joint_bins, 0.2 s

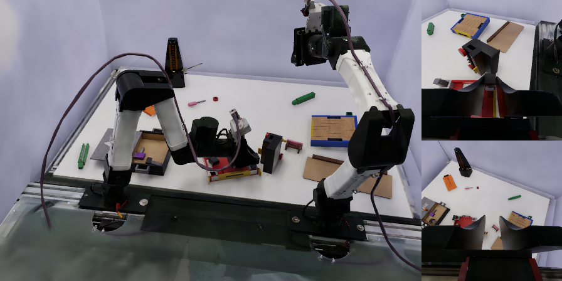R joints 15 66 79 -36 -9 -4, 329 -191 346, 84 39 -37, 43 -90 1, 34. L joints -61 106 29 68 8 0, 190 -89 66, 35 -92 -17, -93 -36 1, 26. Camera -714 -79 863, 77 11 -63, 14 -99 0

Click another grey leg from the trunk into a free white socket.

128 128 128 128 128 128 97 128 132 128 132 128 128 28
